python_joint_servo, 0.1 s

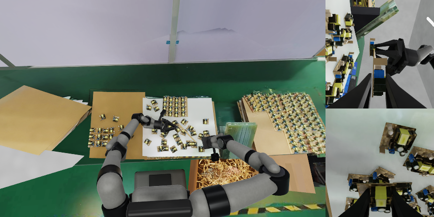R joints -78 72 -108 -104 -83 -25 -13, 302 -302 80, 24 5 -97, -17 99 1, 23. L joints -32 7 -43 -50 67 63 -62, 402 -110 90, -20 -98 2, 2 2 100, 16. Camera 63 -5 1163, 40 -3 -91, -4 -100 1
right.servo_j([-1.362, 1.260, -1.892, -1.821, -1.457, -0.442, -0.229])
right.gripper.move(0.023)
left.servo_j([-0.561, 0.116, -0.744, -0.867, 1.164, 1.093, -1.085])
left.gripper.move(0.016)

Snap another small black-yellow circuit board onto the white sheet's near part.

right.servo_j([-1.329, 1.299, -1.914, -1.800, -1.447, -0.394, -0.234])
right.gripper.move(0.000)
left.gripper.move(0.000)
